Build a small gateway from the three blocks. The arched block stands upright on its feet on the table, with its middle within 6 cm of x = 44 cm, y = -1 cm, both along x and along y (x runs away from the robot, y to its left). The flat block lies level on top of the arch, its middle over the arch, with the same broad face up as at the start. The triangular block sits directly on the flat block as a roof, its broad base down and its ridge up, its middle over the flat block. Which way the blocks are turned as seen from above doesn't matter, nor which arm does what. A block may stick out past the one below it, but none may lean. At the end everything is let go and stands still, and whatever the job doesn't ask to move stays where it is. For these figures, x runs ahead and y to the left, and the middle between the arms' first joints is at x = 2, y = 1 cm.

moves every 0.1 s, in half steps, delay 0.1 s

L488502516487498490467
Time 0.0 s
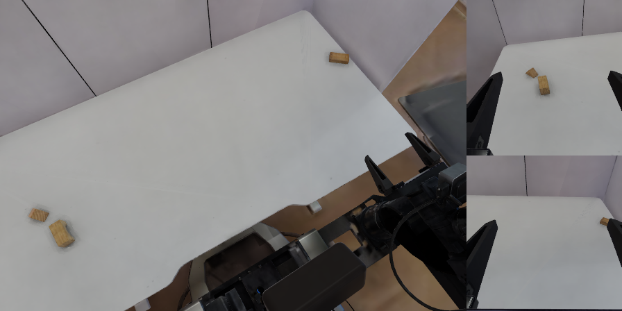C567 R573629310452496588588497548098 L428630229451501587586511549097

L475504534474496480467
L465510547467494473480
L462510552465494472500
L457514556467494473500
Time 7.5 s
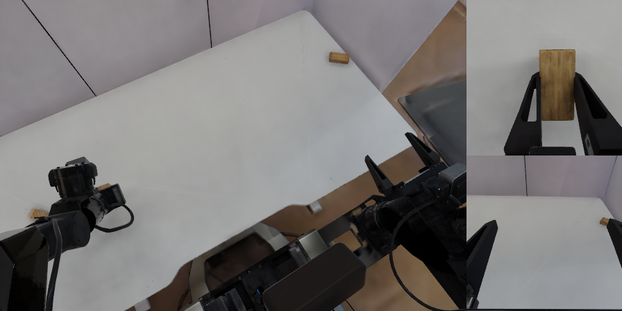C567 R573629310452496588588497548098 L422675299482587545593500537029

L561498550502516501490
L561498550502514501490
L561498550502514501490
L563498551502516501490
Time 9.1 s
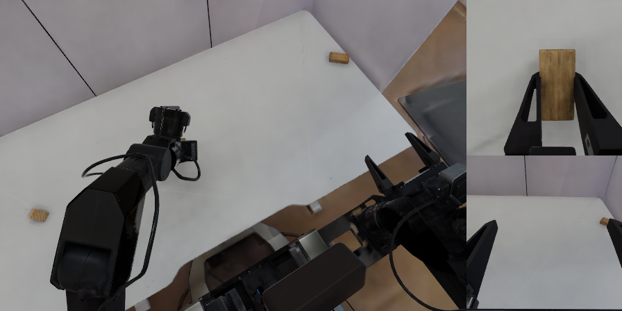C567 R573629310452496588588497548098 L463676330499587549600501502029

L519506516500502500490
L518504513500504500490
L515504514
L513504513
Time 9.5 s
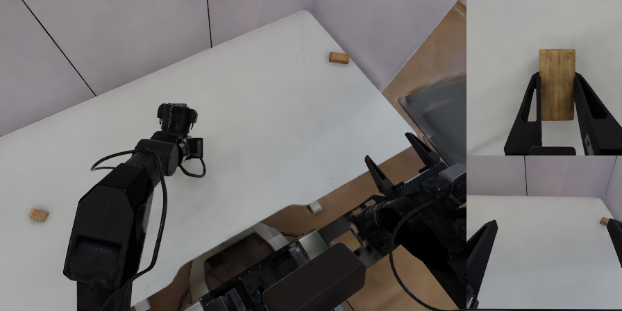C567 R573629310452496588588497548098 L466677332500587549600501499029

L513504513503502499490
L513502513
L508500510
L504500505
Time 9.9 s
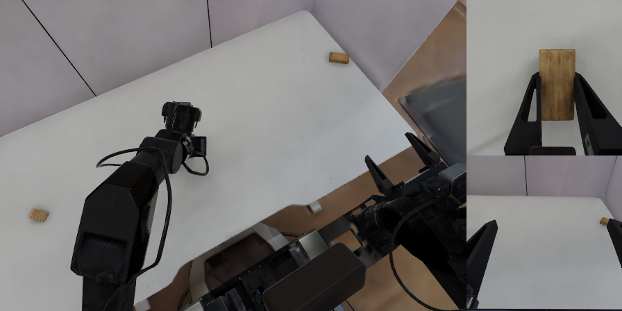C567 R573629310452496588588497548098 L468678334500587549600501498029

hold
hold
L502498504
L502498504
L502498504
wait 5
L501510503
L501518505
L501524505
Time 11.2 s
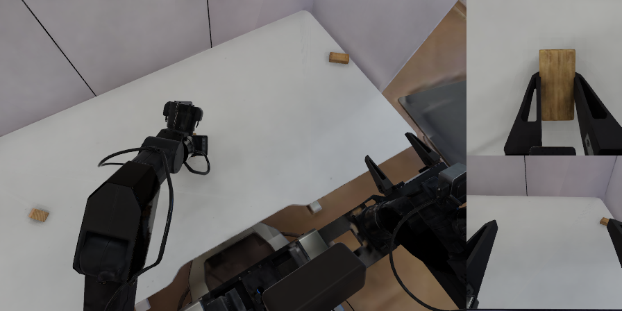C567 R573629310452496588588497548098 L469679335501587550600501498029

L501520505
L501516505
L501510505
L501512503
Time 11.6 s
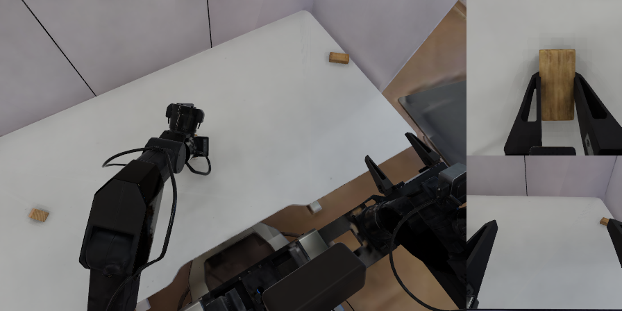C567 R573629310452496588588497548098 L469683336500587550600501498029

L500514500
L498512499
L499508497499502502532
L498504499499502502532
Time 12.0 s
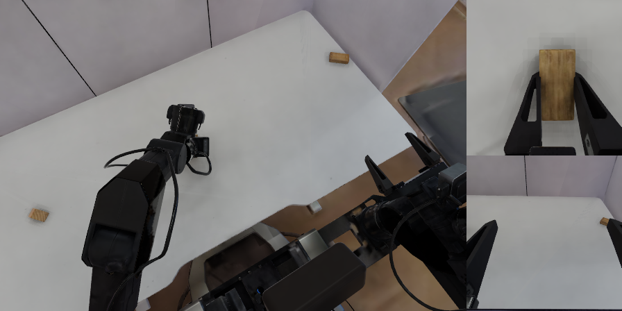C567 R573629310452496588588497548098 L469684337501586550600501498031

L498502499500500500526
L499502497498500499507
hold
hold
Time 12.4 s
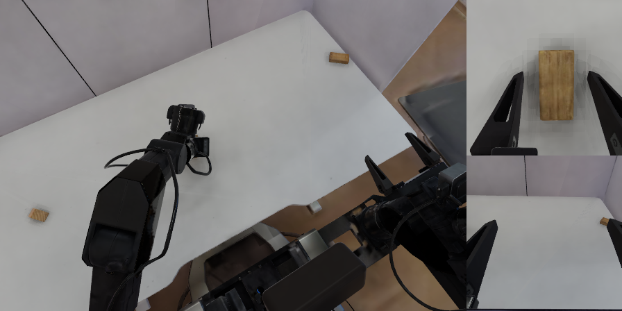C567 R573629310452496588588497548098 L469684337501586550600501498060

hold
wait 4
R498500515490504497500 L490476494
R498500531481510493500 L481450489
R496498554469516489500 L466436482502492501500
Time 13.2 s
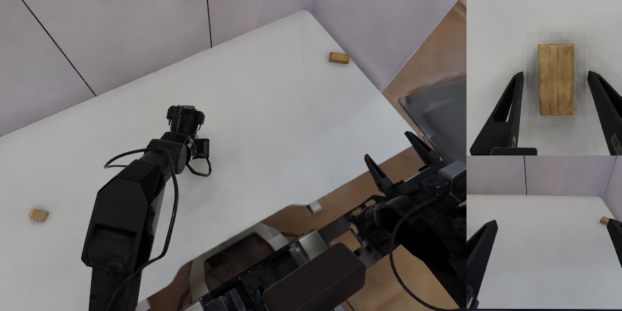C567 R573629312453500588588498547098 L469684335501588548600501497060

R497492568465520489500 L455436478504484500500
R495492576465518489500 L452456472502480501500
R492494577468514491500 L452470472502480501500
R501496568475518492500 L462476478502484501500
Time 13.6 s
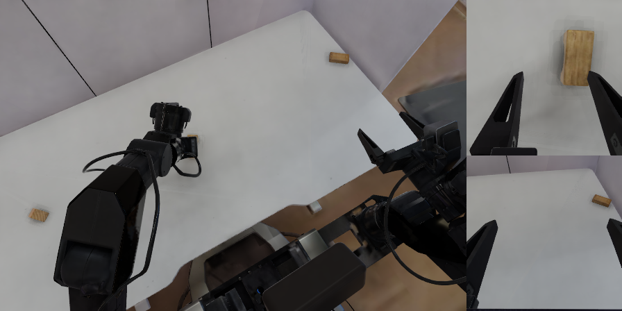C567 R571627324464522591593501537098 L462674330497587549600500506060

R503498567478516494500 L461478479502484501500
R492498569480510495500 L461478479502484501500
R498500578480514495500 L458480477502484501500
R498506578480512495500 L458480477503484499500
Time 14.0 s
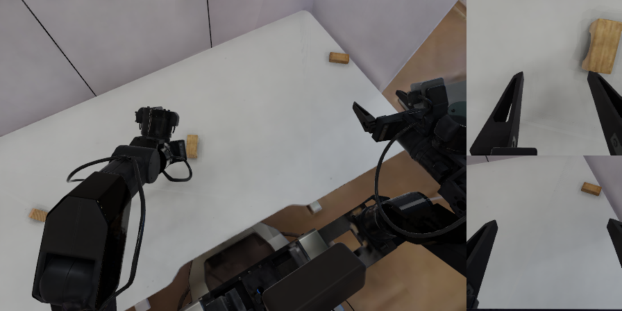C567 R571627337474537589596501527098 L455671326491587548599501517060

R501508577481512496500 L457482475502482501500
R501510577483512497500 L457482475502482501500
R504516576485512498500 L459484476502482501500
R505520577485512498500 L456484476502482501500
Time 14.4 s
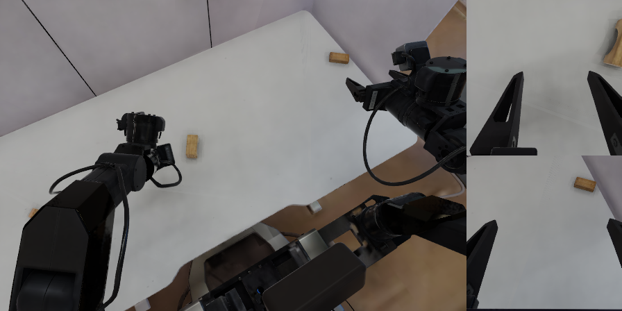C567 R571628352481548586598502520098 L447669321486587547596501528060

R506522576486512496500 L456484476502484501500
R507524574488512497500 L457484475502484501500
R508530572488512497500 L457484475502482501500
R511532572488510497500 L457484475502482501500
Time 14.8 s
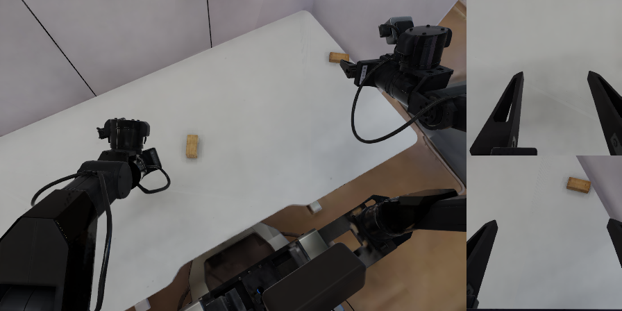C567 R572632366489556582599502513098 L439667316481587545593501538060

R512536570488510500500 L457484475502482501500
R513538568488510500500 L455486474502482501500
R512542565489510498500 L457486475502484501500
R515544565489510498500 L457486475502484501500
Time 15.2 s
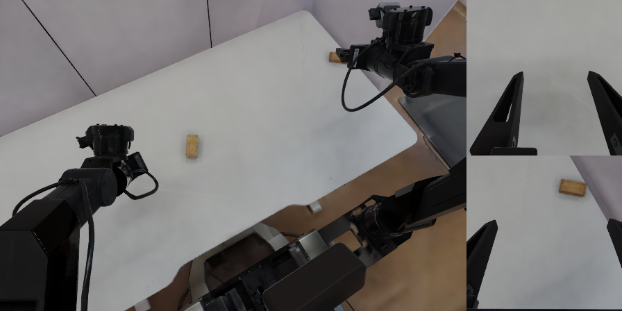C567 R573639379494562579600502506098 L432665311476587542588501548060

R516548563489510498500 L457484475502482501500
R517548561491510499500 L455484474502482501500
R519552558491510499500 L456486472502482501500
R521554554491510499500 L456486472502482501500
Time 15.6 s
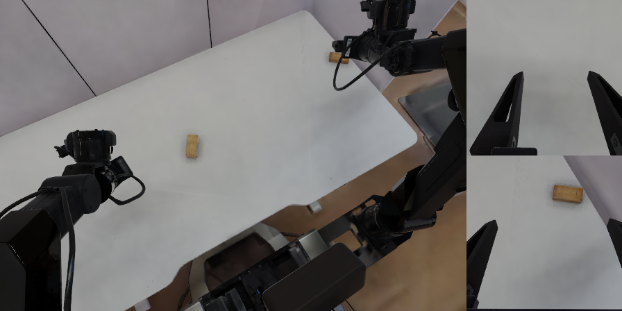C567 R576647391499566575600502500098 L424663306471587540582501557060

R521556554492508498500 L458486473502482501500
R522558550492508498500 L458486473502482501500
R523560548491510499500 L456486472501484503500
R523556544493508500500 L460486474499484502500
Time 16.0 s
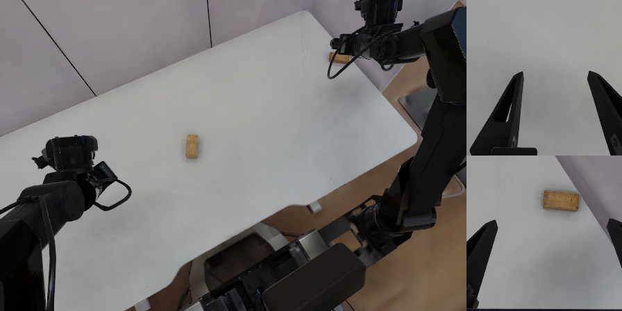C567 R579658401503570571600501495098 L416661301467587537575500566060

R518538529496506500500 L473488482500488500500
R514532520497504498500 L478490487502490501500
R512530519498504499500 L477490488503492502500
R514526520498506499500 L478490487502492501500
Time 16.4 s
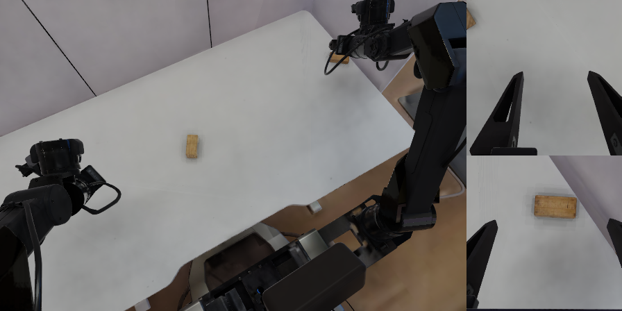C567 R582666406506573568600500492098 L411660297465587534570501571060

R514528515 L481492489502492501500
R511520513 L485492491502494501500
R508516510497502501500 L488492493502494501500
R507514511 L488492493
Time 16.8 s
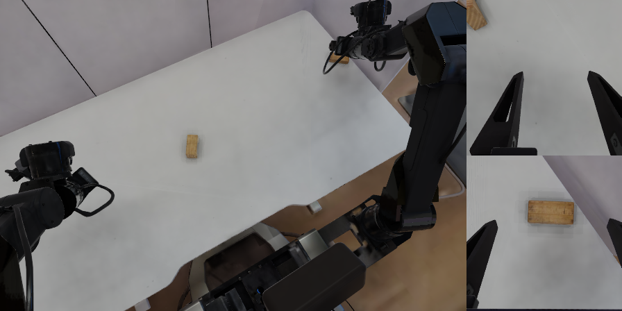C567 R583670409507574567599500489098 L408659296463587533567500574060

R508514510500502500500 L488494493501496503500
R508516507498504499500 L488494493501494503500
R507514509 L490494494
R505508508 L493494496
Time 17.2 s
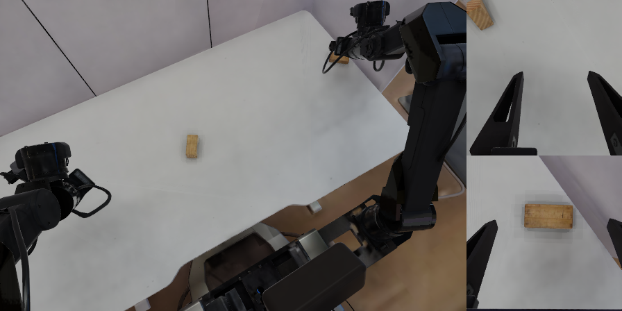C567 R584672410508574567599500488098 L407659295462587532565501576060

R503504502 L494494499
R504502500 L496494500
R504500500 L497496498
R504500500 L498496499
R504500500 L497496501
L497496501
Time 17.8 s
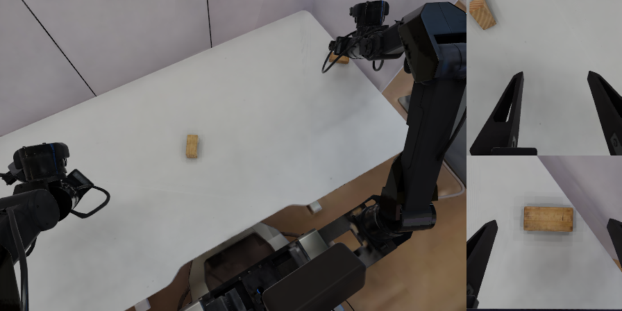C567 R584673411508574567599499488098 L406659294462587532565501576060

hold
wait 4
R499522506499502502500
R497540512499504502500
R498542511
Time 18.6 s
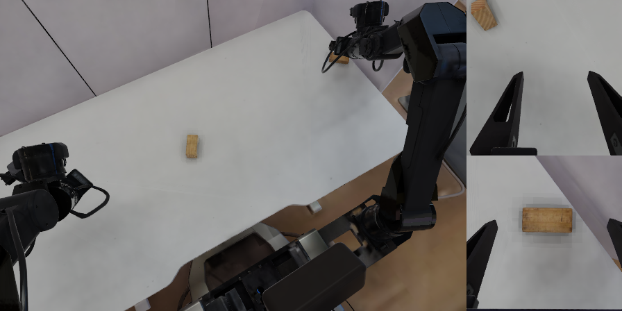C567 R585675412509574566599500487098 L406658294461587532565501576060

R495534509
R494526510503502499500
R495522509
R494520506
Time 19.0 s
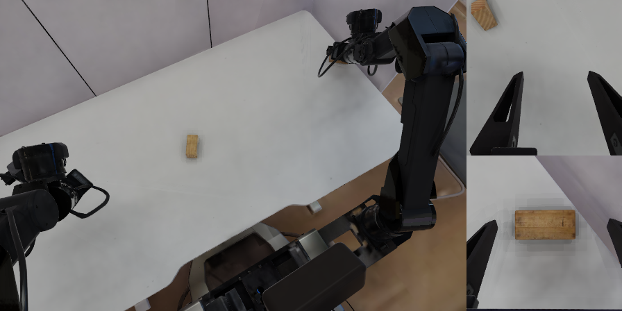C567 R586682413511574566599500484098 L406658294461587532565501576060

R494518503
R494516503
R494514506
R494514506
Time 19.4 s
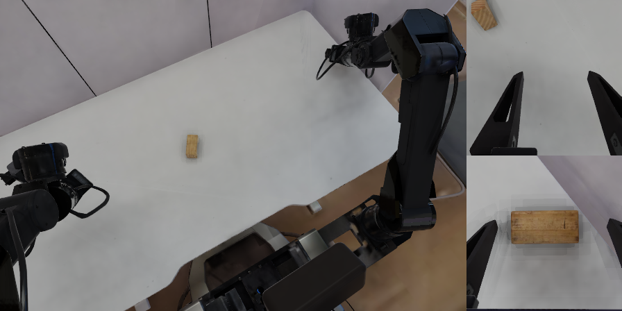C567 R586685414511574566599499484098 L406658294461587532565501576060

R494512506
R494504503500500500460
R495500501500500500460
R492498502502500501460
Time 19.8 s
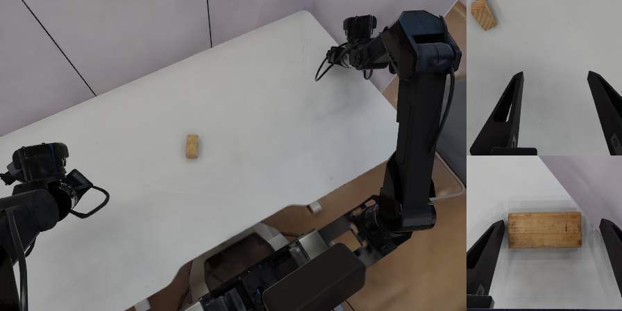C567 R586687415512574566599499483075 L406658294461587532565501576060

R493498500500500500460
R493498500500498500460
R495498501500498500460
R497498501500500500460
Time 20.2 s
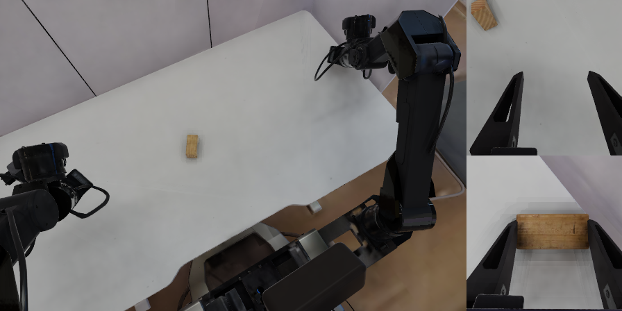C567 R585687415512574566599499483060 L406658294461587532565501576060

hold
hold
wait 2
R482470487500498500490
R466438475500496500490
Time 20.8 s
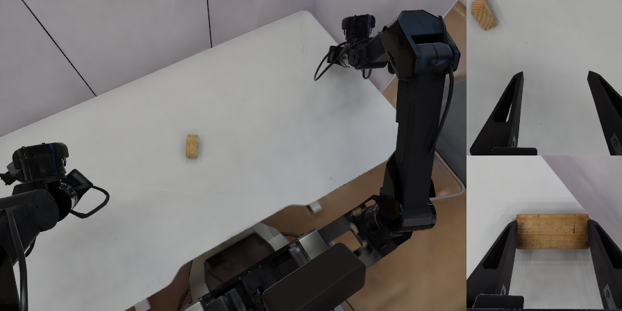C567 R585687415512575565599499484060 L406658294461587532565501576060

R449436465502484501490
R441452463503476502490
R443474455500474500490
R440486453500472500490
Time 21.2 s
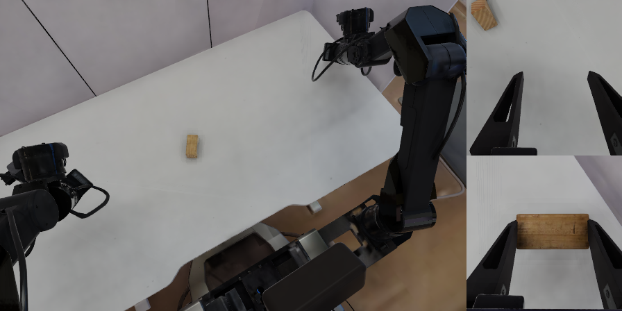C567 R575677408504574567600499494060 L406658294461587532565501576060

R438488452500472500490
R439486454502472501490
R437492453499472502490
R438494452499472502490
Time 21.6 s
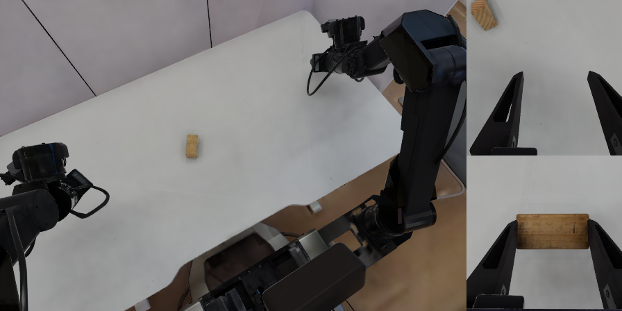C567 R563675399491575566599499514060 L406658294461587532565501576060

R437494453500472500490
R439494454502472501490
R437494453502470501490
R440496453500472500490
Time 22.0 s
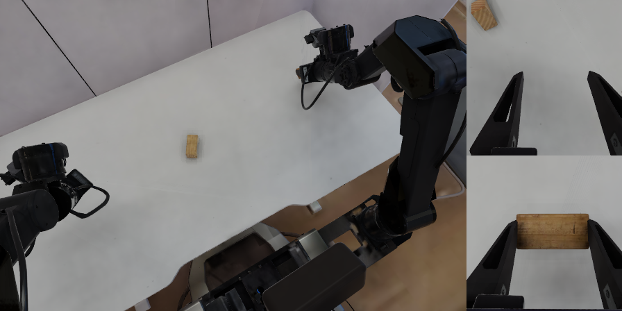C567 R551674391478575563594499533060 L406658294461587532565501576060

R438494452500472500490
R436494451500472500490
R438494452499472502490
R437494453501472503490
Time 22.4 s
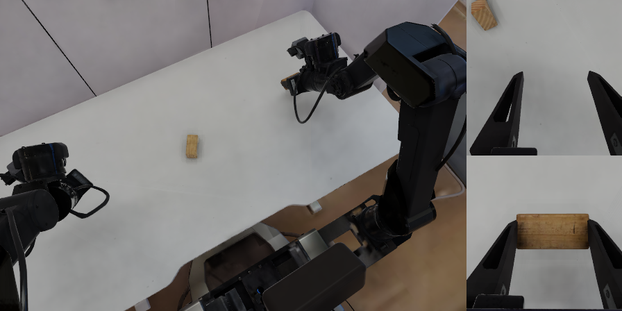C567 R539673382467575557586499551060 L406658294461587532565501576060

R440494453502472501490
R438496452500470500490
R438494452500472500490
R438494452500472500490
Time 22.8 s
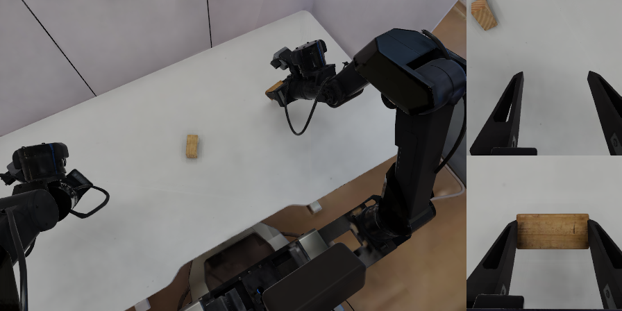C567 R527673373456575550575499567060 L406658294461587532565501576060

R438494452499470502490
R437494453499472502490
R437494453502472501490
R437494453502470501490
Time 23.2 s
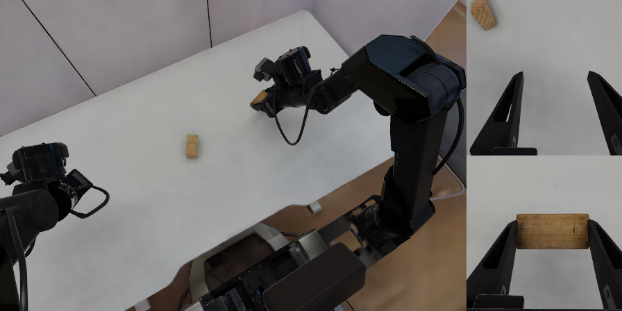C567 R515672364447575540560500580060 L406658294461587532565501576060

R438496452500472500490
R437494453500472500490
R437498453500472500490
R439498454497472501490
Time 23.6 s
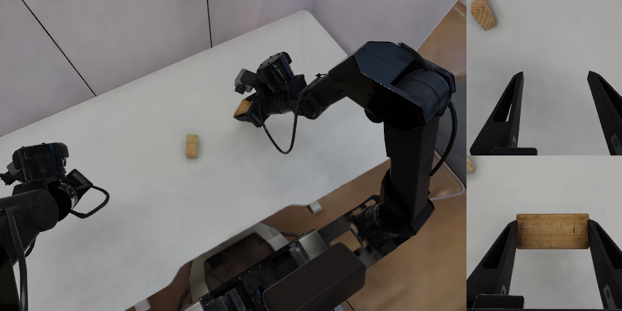C567 R502670355440574530543499590060 L406658294461587532565501576060

R438500452497470501490
R437498453500472500490
R438500452500472500490
R438500452500472500490
